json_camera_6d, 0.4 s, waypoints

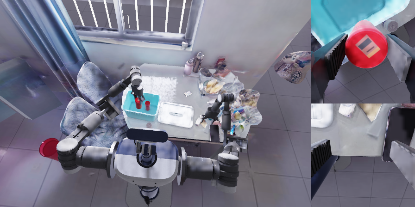R 412 154 1407, -4 57 82, 100 10 -2, 75. L -127 -19 1293, -2 53 85, 75 57 -34, 48. Camera 1428, 2 -52 -85
{"right": {"position": [0.412, 0.154, 1.407], "rotation": [0.090, -0.818, 0.568, 0.995, 0.097, -0.018], "gripper": 0.075}, "left": {"position": [-0.127, -0.019, 1.293], "rotation": [0.664, -0.629, 0.404, 0.748, 0.571, -0.339], "gripper": 0.048}}

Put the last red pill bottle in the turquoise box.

{"right": {"position": [0.413, 0.156, 1.407], "rotation": [0.091, -0.818, 0.568, 0.995, 0.098, -0.018], "gripper": 0.075}, "left": {"position": [-0.128, -0.017, 1.434], "rotation": [0.646, -0.639, 0.418, 0.763, 0.531, -0.367], "gripper": 0.042}}
